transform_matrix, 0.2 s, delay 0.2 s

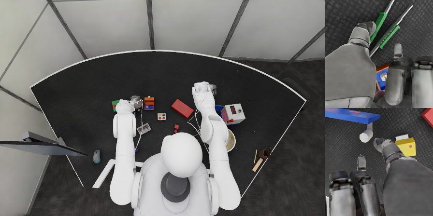R 624 -263 146, -32 -38 -86, -77 64 0, 32, tips -53 -76 197, -50 -116 196, -28 -79 95, -8 -80 88, 11 -86 81. L 599 316 42, 46 40 -79, 65 -76 0, 49, tips -53 71 193, -54 132 194, -26 85 90, -5 87 85, 13 92 75. Camera 33 53 1293, 40 2 -92, 6 -100 0
right matrix: -0.551 -0.769 -0.323 0.624 -0.666 0.639 -0.385 -0.263 0.503 0.003 -0.865 0.146; gripper: 0.032; thumb: -0.053 -0.076 0.197; index: -0.050 -0.116 0.196; middle: -0.028 -0.079 0.095; ring: -0.008 -0.080 0.088; little: 0.011 -0.086 0.081
left matrix: 0.599 0.652 0.464 0.599 0.517 -0.758 0.397 0.316 0.611 0.002 -0.792 0.042; gripper: 0.049; thumb: -0.053 0.071 0.193; index: -0.054 0.132 0.194; middle: -0.026 0.085 0.090; ring: -0.005 0.087 0.085; little: 0.013 0.092 0.075

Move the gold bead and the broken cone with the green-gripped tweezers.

right matrix: -0.551 -0.769 -0.324 0.625 -0.665 0.639 -0.386 -0.263 0.503 0.003 -0.864 0.146; gripper: 0.034; thumb: -0.052 -0.077 0.196; index: -0.049 -0.116 0.196
left matrix: 0.601 0.652 0.463 0.599 0.516 -0.758 0.399 0.316 0.611 -0.001 -0.792 0.025; gripper: 0.048
